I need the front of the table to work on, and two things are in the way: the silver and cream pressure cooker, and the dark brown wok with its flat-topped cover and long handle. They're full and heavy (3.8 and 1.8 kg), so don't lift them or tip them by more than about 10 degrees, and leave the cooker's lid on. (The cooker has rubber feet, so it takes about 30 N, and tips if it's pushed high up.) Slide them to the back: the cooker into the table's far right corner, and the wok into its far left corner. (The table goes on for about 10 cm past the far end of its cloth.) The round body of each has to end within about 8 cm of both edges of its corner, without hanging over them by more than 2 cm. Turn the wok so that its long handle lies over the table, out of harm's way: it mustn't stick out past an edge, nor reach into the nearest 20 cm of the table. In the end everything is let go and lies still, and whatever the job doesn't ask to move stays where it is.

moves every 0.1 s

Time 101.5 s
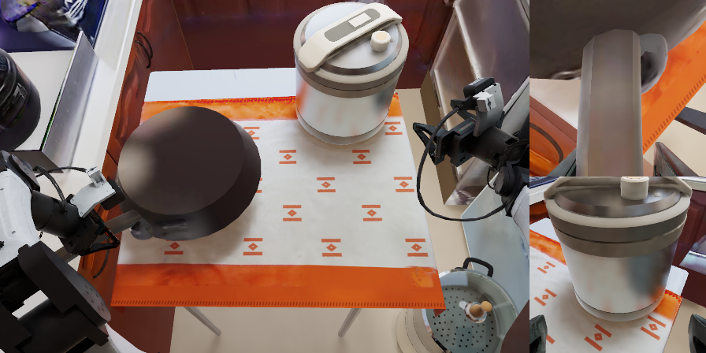C561 R566652363447529580584501555089 L414679317538592506568477430040

L525494489495486490500
L525495489495487490500
L523495490496489490500
L520494493496491491500
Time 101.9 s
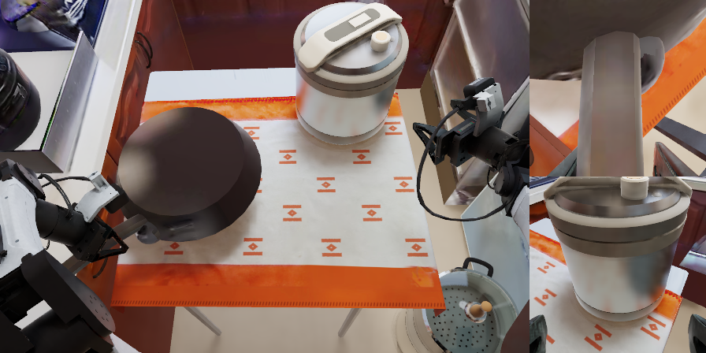C561 R566652363447529580584501555089 L418679314542591507573471438040

L519494495497492492500
L519494495497492492500
L520494494497492492500
L519494494498492492500
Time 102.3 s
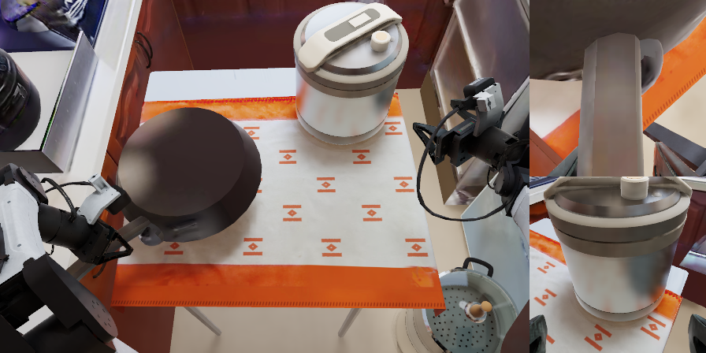C561 R566652363447529580584501555089 L420679313544590507576467444040

L517494495498494493500
L514495497499496493460
L511495499499497494460
L511494499499498494469
